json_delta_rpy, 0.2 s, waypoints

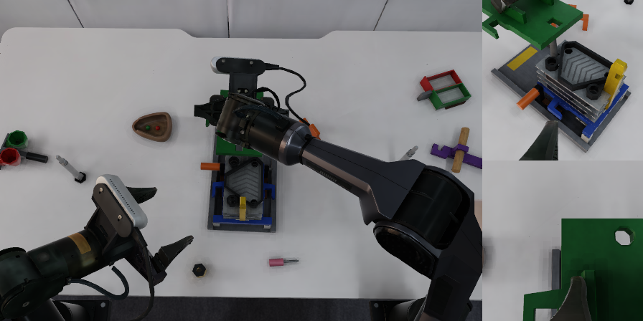R 381 -4 197, 55 0 -84, -5 -100 -3, 62. L 152 117 258, 49 -65 -58, -78 -62 3, 93. Camera -1 1 858, 38 0 -92, -1 -100 0

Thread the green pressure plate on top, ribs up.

{"right": {"position": {"x": -60.0, "y": 0.6, "z": 0.0}, "rotation": {"roll": -1.6, "pitch": -1.7, "yaw": -2.3}, "grip": 0.20}, "left": {"position": {"x": -0.1, "y": 0.1, "z": 1.0}, "rotation": {"roll": 0.6, "pitch": 0.2, "yaw": -0.2}}}
